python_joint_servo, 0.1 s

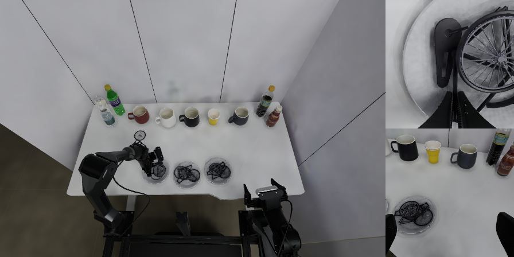R joints 2 -1 -30 2 63 -9, 102 -285 273, 88 12 -47, 17 -98 8, 100. L joints -22 104 -46 4 34 42, 262 201 18, 2 0 -100, -93 -36 -2, 4. Camera -122 -43 1077, 51 1 -86, 1 -100 -1
right.servo_j([0.040, -0.018, -0.520, 0.041, 1.106, -0.150])
right.gripper.move(0.100)
left.servo_j([-0.388, 1.818, -0.802, 0.078, 0.586, 0.726])
left.gripper.move(0.004)

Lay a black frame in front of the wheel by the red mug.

left.servo_j([-0.471, 1.811, -0.859, 0.238, 0.723, 0.522])
left.gripper.move(0.000)
